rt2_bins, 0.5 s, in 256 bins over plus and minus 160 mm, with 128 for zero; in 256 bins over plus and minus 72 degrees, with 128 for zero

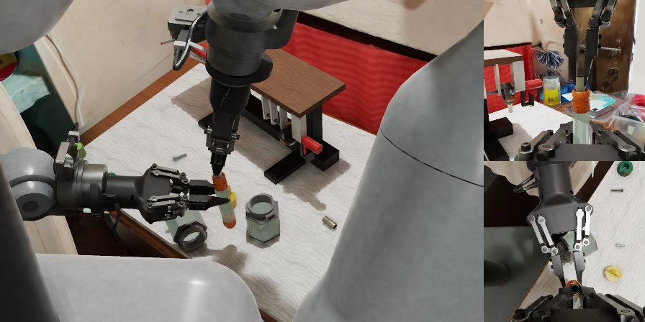R 382 -42 213, 0 26 -97, 100 0 0, 11. L 380 -41 154, 15 -97 -21, -99 -15 1, 20. Camera -123 -199 736, 69 16 -70, 12 -99 -12

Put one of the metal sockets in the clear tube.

0 128 128 130 128 128 128 190 128 128 128 128 128 128 235
